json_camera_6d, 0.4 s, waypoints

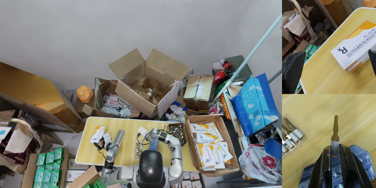R 46 341 1174, -14 24 96, 61 -74 27, 9. L -318 353 1101, -79 -21 58, 62 -24 75, 81. Camera 1249, 0 -57 -82
{"right": {"position": [0.046, 0.341, 1.174], "rotation": [-0.778, -0.626, 0.047, 0.613, -0.742, 0.272], "gripper": 0.009}, "left": {"position": [-0.318, 0.353, 1.101], "rotation": [0.015, -0.947, -0.321, 0.617, -0.244, 0.748], "gripper": 0.081}}

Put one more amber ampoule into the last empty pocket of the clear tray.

{"right": {"position": [-0.002, 0.476, 1.133], "rotation": [-0.963, -0.230, -0.141, 0.118, -0.828, 0.548], "gripper": 0.002}, "left": {"position": [-0.317, 0.352, 1.101], "rotation": [0.021, -0.948, -0.319, 0.617, -0.239, 0.750], "gripper": 0.082}}
